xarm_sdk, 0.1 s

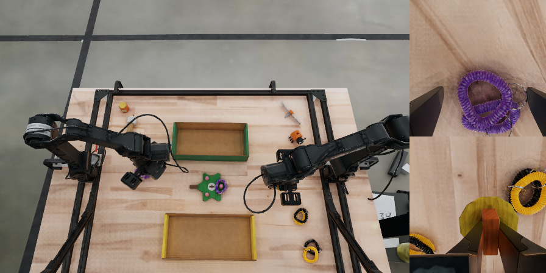R -47 -258 81, 1 1 -100, 100 -1 1, 12. L 11 243 20, -6 2 -100, -83 55 7, 74. Camera -301 6 1047, 41 1 -91, 0 -100 -1
right.set_servo_cartesian([-46.8, -257.6, 80.7, 179.7, -0.5, 89.6])
right.set_gripper_position(124)
left.set_servo_cartesian([10.8, 242.6, 19.5, 176.3, -1.1, -123.5])
left.set_gripper_position(781)

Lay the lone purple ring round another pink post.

right.set_servo_cartesian([-46.8, -257.7, 80.6, 179.7, -0.5, 89.6])
right.set_gripper_position(0)
left.set_servo_cartesian([9.8, 243.1, 14.2, 176.3, -1.1, -123.5])
left.set_gripper_position(363)
